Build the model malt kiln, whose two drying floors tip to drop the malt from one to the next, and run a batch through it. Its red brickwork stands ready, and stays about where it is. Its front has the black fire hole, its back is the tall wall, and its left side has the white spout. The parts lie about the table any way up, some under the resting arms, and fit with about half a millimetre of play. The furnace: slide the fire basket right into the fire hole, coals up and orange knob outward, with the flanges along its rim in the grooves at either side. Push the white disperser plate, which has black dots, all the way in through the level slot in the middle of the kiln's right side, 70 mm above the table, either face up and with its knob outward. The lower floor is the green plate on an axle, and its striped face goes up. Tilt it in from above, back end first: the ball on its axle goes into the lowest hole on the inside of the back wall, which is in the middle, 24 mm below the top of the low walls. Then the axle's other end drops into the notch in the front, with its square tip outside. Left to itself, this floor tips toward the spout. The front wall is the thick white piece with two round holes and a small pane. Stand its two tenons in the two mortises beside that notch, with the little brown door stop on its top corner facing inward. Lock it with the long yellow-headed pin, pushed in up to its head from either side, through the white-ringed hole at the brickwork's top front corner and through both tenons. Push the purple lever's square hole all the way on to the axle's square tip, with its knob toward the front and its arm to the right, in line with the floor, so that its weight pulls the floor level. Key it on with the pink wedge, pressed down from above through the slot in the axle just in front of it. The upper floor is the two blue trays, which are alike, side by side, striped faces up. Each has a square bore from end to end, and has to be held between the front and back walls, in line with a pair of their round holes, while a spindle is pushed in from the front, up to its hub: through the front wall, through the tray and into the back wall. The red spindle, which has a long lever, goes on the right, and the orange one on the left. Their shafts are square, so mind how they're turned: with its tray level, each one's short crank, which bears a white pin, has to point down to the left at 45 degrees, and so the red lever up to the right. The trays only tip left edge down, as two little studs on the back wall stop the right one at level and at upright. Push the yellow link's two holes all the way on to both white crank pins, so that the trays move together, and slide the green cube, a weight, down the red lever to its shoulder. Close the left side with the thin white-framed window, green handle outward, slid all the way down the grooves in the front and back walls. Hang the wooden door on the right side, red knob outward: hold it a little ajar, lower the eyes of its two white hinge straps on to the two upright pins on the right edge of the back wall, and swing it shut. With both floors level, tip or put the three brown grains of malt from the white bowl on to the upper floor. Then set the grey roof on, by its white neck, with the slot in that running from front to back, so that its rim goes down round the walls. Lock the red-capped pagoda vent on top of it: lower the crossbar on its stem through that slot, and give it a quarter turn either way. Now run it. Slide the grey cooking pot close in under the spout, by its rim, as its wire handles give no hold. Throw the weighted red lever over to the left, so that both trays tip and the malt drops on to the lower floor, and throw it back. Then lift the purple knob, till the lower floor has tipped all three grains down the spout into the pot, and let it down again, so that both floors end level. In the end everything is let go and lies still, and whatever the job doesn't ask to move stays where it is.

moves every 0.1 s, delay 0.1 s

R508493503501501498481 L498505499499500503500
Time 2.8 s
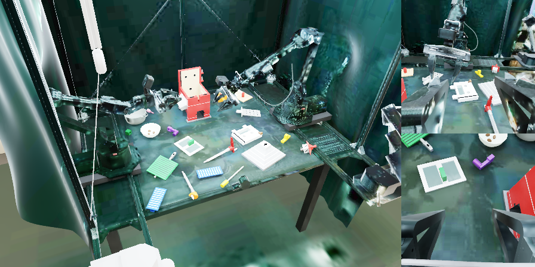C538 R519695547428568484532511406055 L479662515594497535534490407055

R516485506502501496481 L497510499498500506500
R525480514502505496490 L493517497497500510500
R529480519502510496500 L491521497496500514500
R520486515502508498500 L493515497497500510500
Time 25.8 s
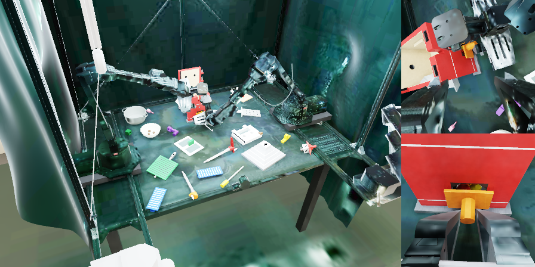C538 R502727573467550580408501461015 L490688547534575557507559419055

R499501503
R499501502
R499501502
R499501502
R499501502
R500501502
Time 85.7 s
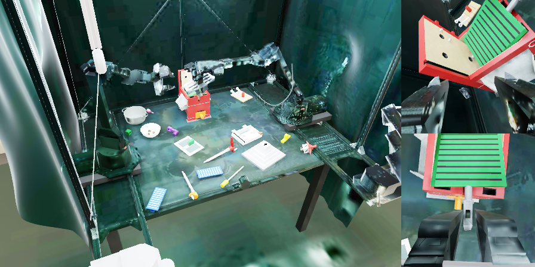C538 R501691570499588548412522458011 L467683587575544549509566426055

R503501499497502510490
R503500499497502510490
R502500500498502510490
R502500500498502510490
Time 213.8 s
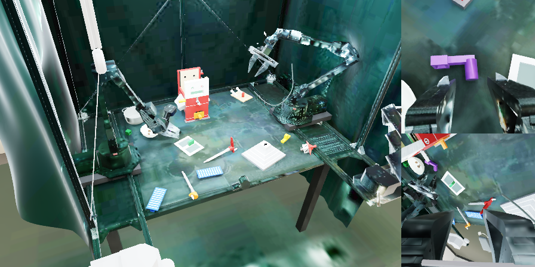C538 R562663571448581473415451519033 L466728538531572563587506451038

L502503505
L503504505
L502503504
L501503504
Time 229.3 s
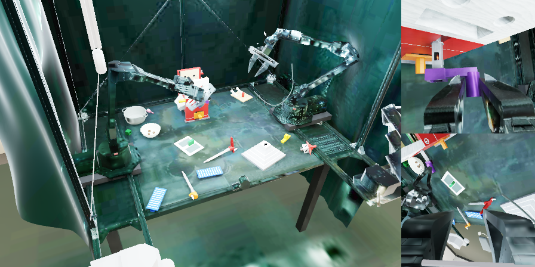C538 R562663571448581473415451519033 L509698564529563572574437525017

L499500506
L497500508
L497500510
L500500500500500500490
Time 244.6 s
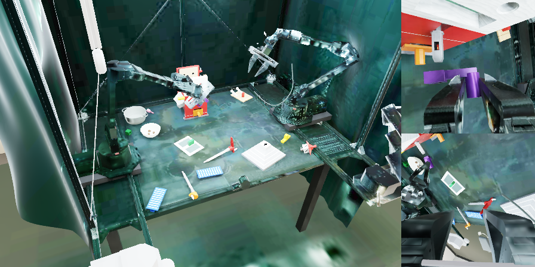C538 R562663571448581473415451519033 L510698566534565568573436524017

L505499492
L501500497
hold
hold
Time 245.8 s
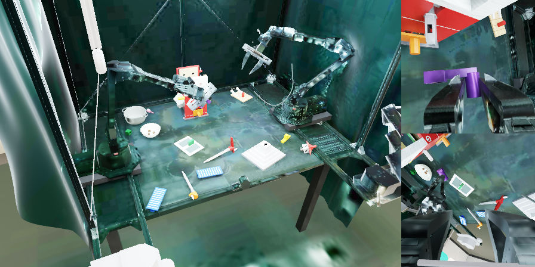C538 R553661576447580472416457534038 L512697562534562570572435523017

R467487519492512500500 L502504498502499502490
R470488519493512500500 L502504498
R470489521493512500500 L503505497502499502490
R468490523492513500500 L502505498502498502490
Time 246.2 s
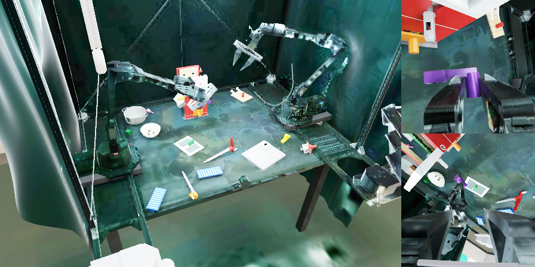C538 R543659581446579471421463549038 L512696561533561572572435522017

R471491522493512500500 L503506498502498502490
R471493523493512500500 L504504497503499502490
R469492524492513500500 L504504497503499502490
R472494523493512500500 L504504497502499502490
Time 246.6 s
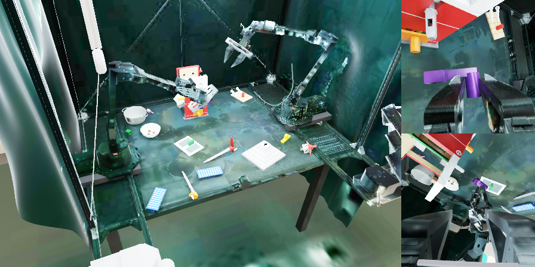C538 R532659589444578472428471563038 L513697560531559574573435522017

R472494524493512501500 L504503497502498502490
R470495527492513501500 L504502498503498501490
R473496525493512501500 L505501498503498501490
R473497526492512501500 L503502500
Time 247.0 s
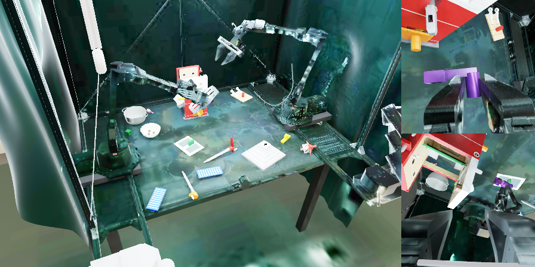C538 R522660597441576472437479575038 L513697558529558576573435522017

R472497528492513501500 L503503501
R475497527493512501500 L503502502
R476499528493512501500 L503503502
R474500529492513501500 L502502502
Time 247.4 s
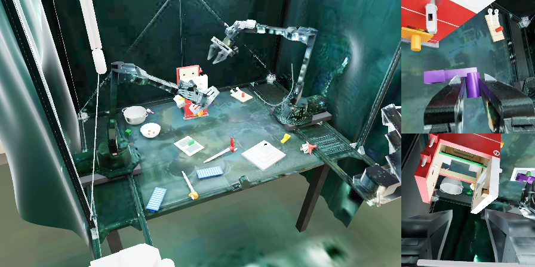C538 R512663605439575473448488584038 L513697558528557577573435522017

R476500529493512501500 L502501502
R478501527493511501500 L501501501
R480502524494510501500
R482501521495509501500
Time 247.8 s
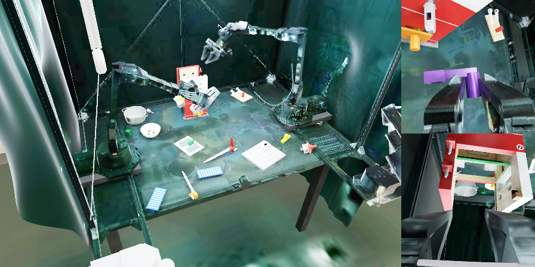C538 R504667613438573473459498591038 L514697558528557577573435522017

R485498518496508502500
R491494513498506503500
R493493508499504503500
R493494504500503502500
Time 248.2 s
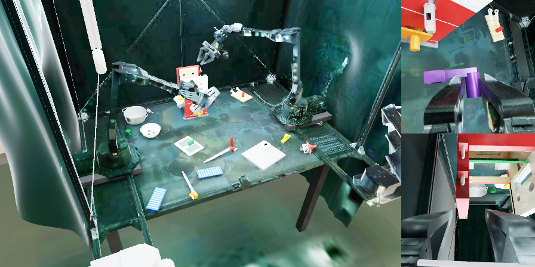C538 R499671617436573474465502594038 L514697558528557577573435522017

R493494503500502502500
R493493500501501503500
R494493499501501503500
R493493497
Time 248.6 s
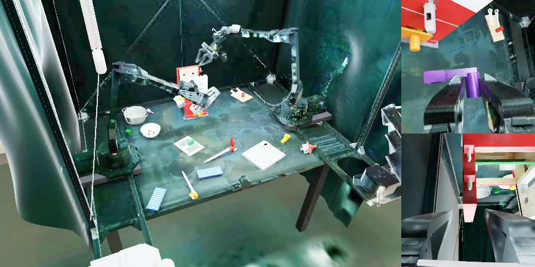C538 R497673619436573475467503594038 L514697558528557577573435522017

R493494495
R494492495
R496490496
R498487498
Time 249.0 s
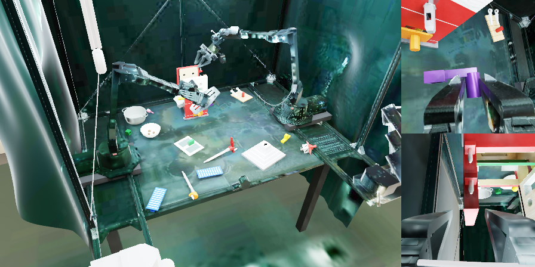C538 R496675618436573475467503594038 L514697558528557577573435522017

R499487498
R499486498
R499486498
R499487498
R500488498
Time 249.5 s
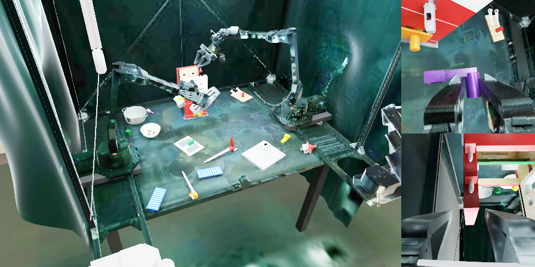C538 R495674618435572475467502594038 L514697558528557577573435522017

R500490499
R500494499
R500498499
hold
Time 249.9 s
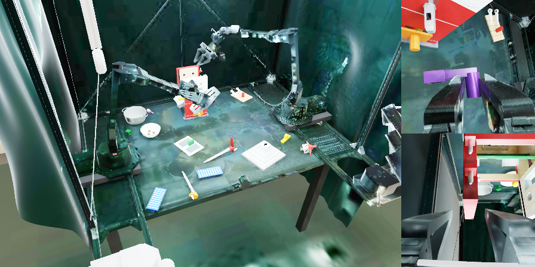C538 R495672618434571476467501594038 L514697558528557577573435522017

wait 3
R498503499
R496505499
R496505499
R496508499
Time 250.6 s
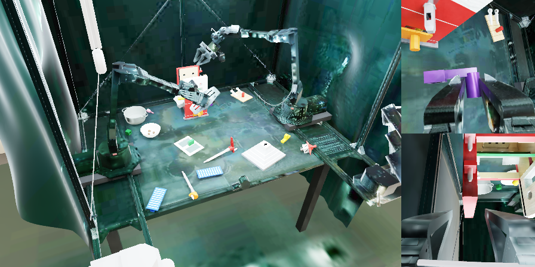C538 R495671617434571476467501594038 L514697558528557577573435522017

R495511499
R495512499
R494513499
R494515499
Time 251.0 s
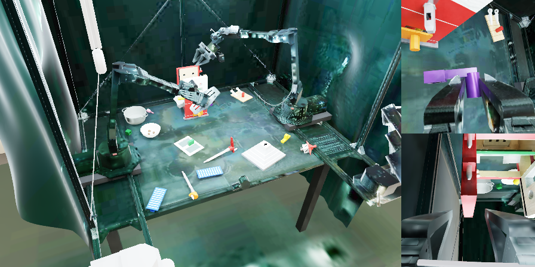C538 R493672617433571476467500594038 L514697558528557577573435522017

R494514499
R494514500
R493514500
R493514500
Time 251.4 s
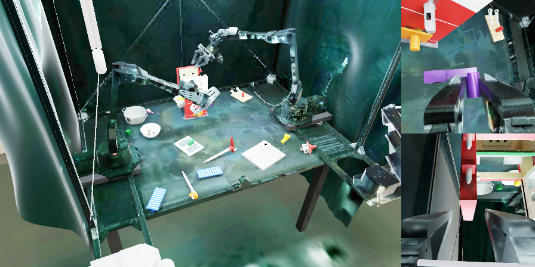C538 R492674616433571476467500594038 L514697558528557577573435522017

R493514499
R493514499
R493514499
R495512500
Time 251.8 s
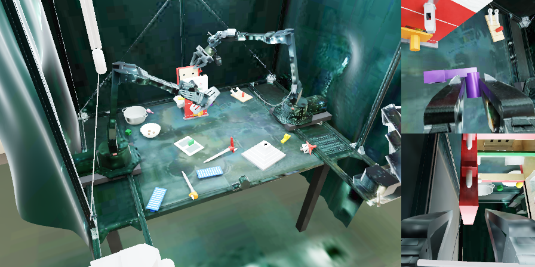C538 R490676615433571476467501594038 L514697558528557577573435522017

R497510500
R498508501
R499507501
R499508501
R499509501
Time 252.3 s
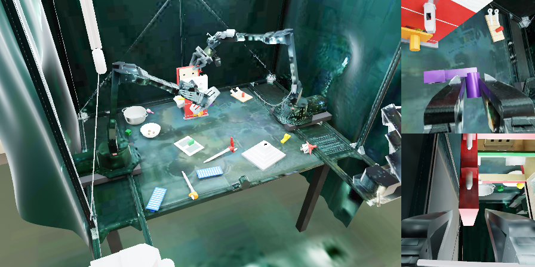C538 R489677615434571476467501594038 L514697558528557577573435522017

R499506501
R499503500
hold
hold
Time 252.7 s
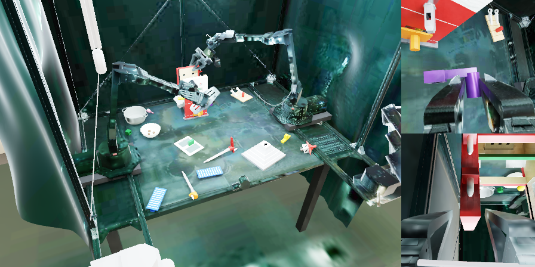C538 R489678615434571476467501594038 L514697558528557577573435522017

hold
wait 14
R500499500500500500462
R500500501500500500462
R500501501500500500477
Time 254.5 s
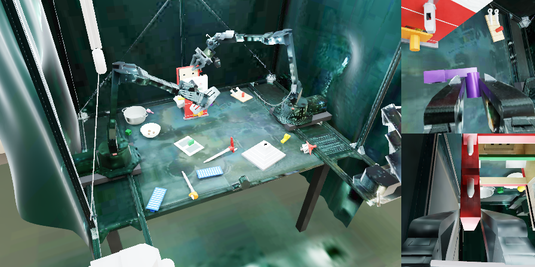C538 R489679615434571476467502594018 L514697558528557577573435522017

R500500502500501500483
R500500502500501500483
R500500502500500500483
R500500501
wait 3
R501500497
R502500494
R503500493
R504500490
R504500487499499500490
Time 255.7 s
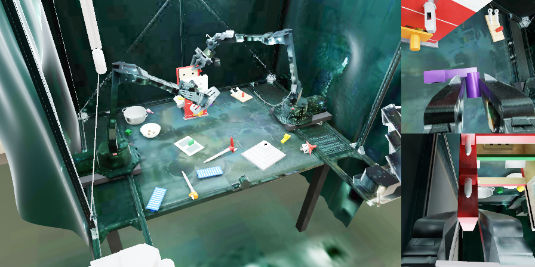C538 R489679615434571476467501594018 L514697558528557577573435522017

R505500486
R506500483
R506500481499497499490
R506500478499496499490
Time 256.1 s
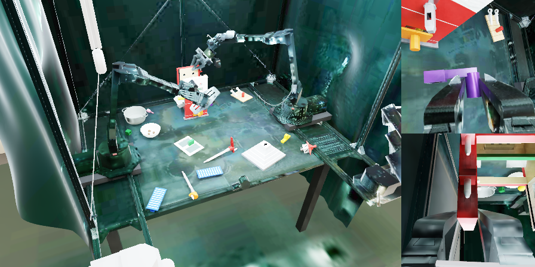C538 R489679615433571477469501595018 L514697558528557577573435522017

R506500476499496498490
R506500474498495498490
R505500472499495499490
R504500473499495499490
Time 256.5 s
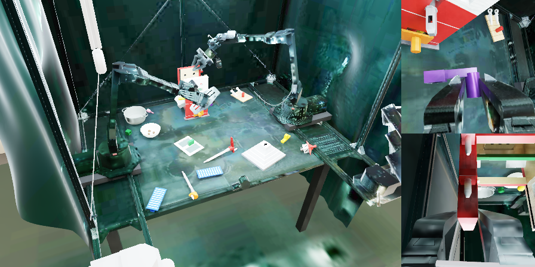C538 R491679614433571478469501595018 L514697558528557577573435522017

R503500474499495499490
R502501475499495499490
R502501476499495499490
R501500476499495499490
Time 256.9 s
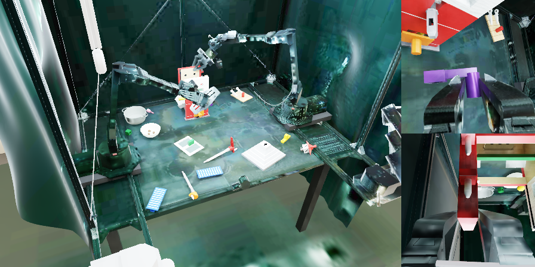C538 R491679614433571478469501595018 L514697558528557577573435522017

R501500476499495499490
R501500476499495499490
R501500476499495499490
R501500476499494499490
R501500477499495499490
R502501476499495499490
R501500476499495499490
R501500476499494499490
R501500476499495499490
R501500478499495499490
R501500479499495499490
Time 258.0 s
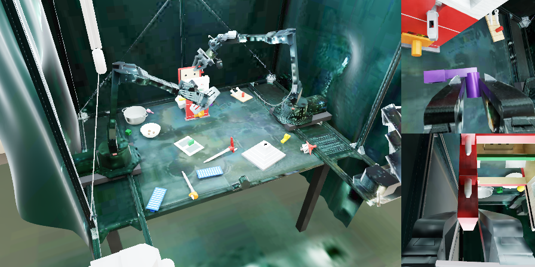C538 R491679613433571477469501595018 L514697558528557577573435522017

R500500480499496499490
R500500481499496499490
R500500481499496499490
R500500481499496499490
R500501481499496499490
R500500481499496499490
R501500478499495499490
R501500475499494499490
R501501473499494499490
R501500471499493499490
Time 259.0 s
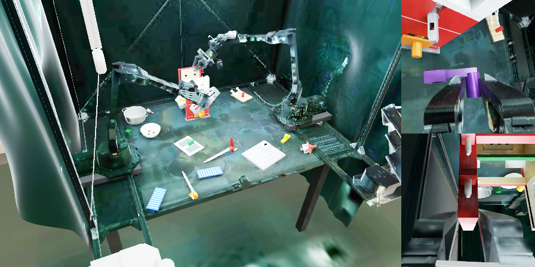C538 R492679612434571477468501595018 L514697558528557577573435522017

R501501470499493499490
R501500471499493500490
R501500474499494499490
R501500477499495499490
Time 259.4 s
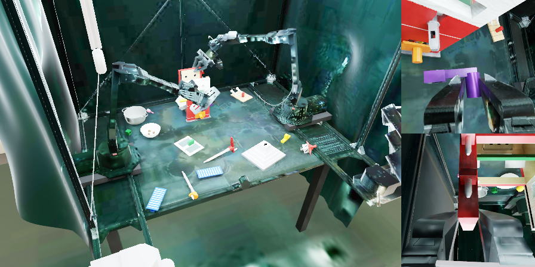C538 R492679609434571475466502594018 L514697558528557577573435522017

R500500479500495499490
R501500480499496500490
R501501481500496500490
R500500481500496500490
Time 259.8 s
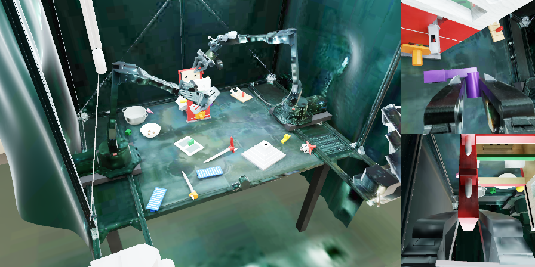C538 R492679608435571474465502594018 L514697558528557577573435522017

R499500487500497499490
R499500492
R499501495500499500490
R499501498
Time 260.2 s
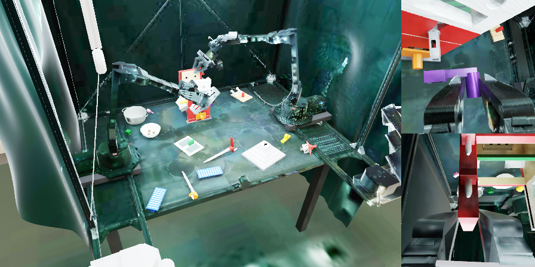C538 R492679607435571474464502593018 L514697558528557577573435522017

R499501498
R499501498
R499501498
R499501498
R499501498
R499501498
R499501498
R499501498
R499501500500500500529 L500500502
R500501501500500500529
R500501503499501500523 L499501502
R502501513500503500505 L500500502
R503501516500504499500 L499500503
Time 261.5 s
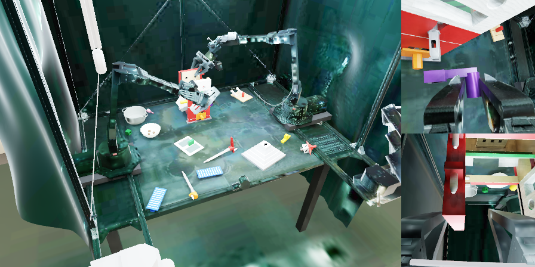C538 R491679603436571471460502592046 L514697558528557577573435521017

R503501516500504499500 L499500504
R503502516500504499500 L499500505
R503501516500504500500 L498500505
R507497518500504500500 L499500505501499500490
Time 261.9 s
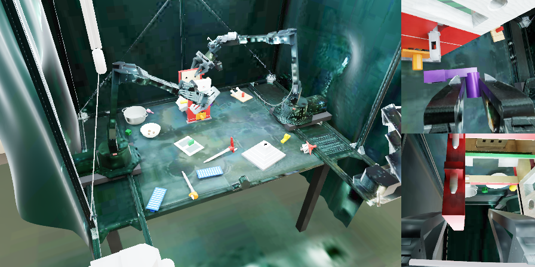C538 R491679603436571471460502592046 L514698559528558577573435522017

R510493518500504500500 L499500505
R515487518500504500500 L499500504
R518481517500503500500 L499499505
R521478515 L499499504
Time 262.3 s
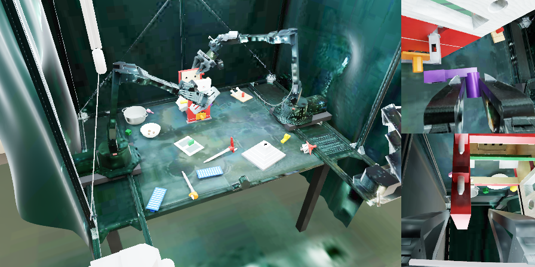C538 R494676605436572471461502592046 L514698560528557577574436521017

R520480516501503500500 L500498503
R517483514501503500500 L500498502
R514486512 L500498502
R512488511
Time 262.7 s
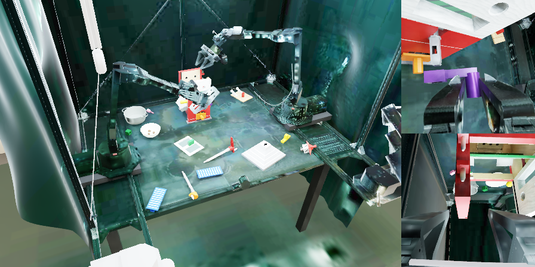C538 R499671607437572471461502592046 L513698560527557577574436521017

R511488511500503501500 L500498502
R509488511500503501500
R509489511500503501500
R509488510500503501500
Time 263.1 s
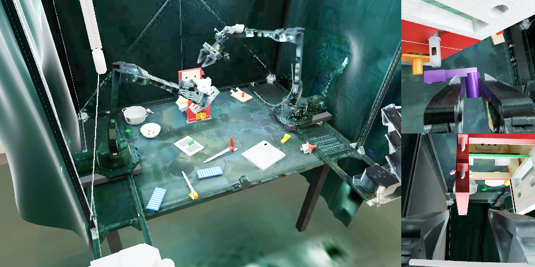C538 R501669608437572471460503592046 L513698561527557578573435522017

R509487511500503501500
R507490510500503501500
R505493510501503501500
R503492510501503501500
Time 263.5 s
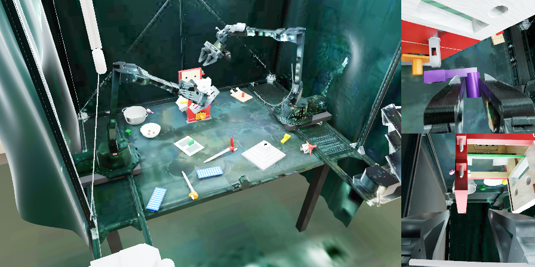C538 R503667609437572471460503592046 L513698561527557578573435522017

R503493509501503501500
R503493509501503501500
R502493509500503502500
R502494508500503502500
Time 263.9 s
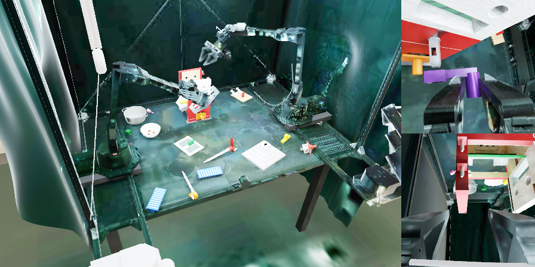C538 R503667610437572472462503592046 L513698561527557578573435522017

R501496506
R500498502
hold
hold
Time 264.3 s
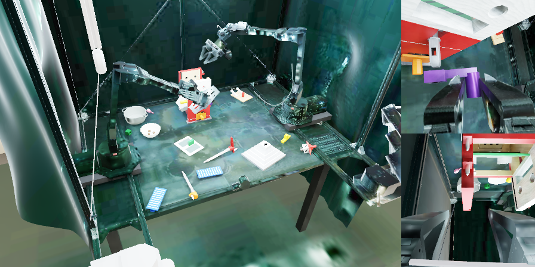C538 R503666611435571473463502593046 L513697561527557578573435522017

L500500501
L500500502
L499500503
L499500504
L499500504
L499500504
L499501504
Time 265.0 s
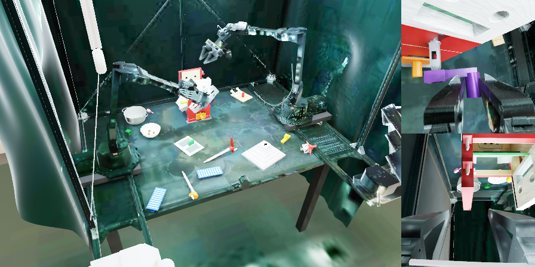C538 R503666611435571473463502593046 L513698562527557578573435522017

L499501504
L498500504
L498501503500500500490
L497500506
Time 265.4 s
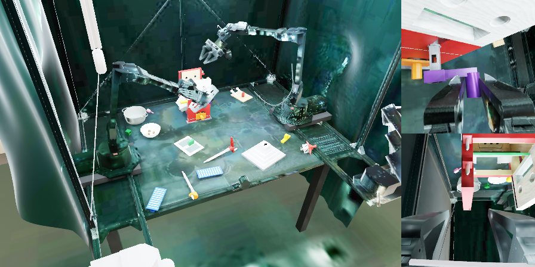C538 R503666611435571473463502593046 L513697563527557578572435522017

L497500508
L496500508
L496500508
L497500507
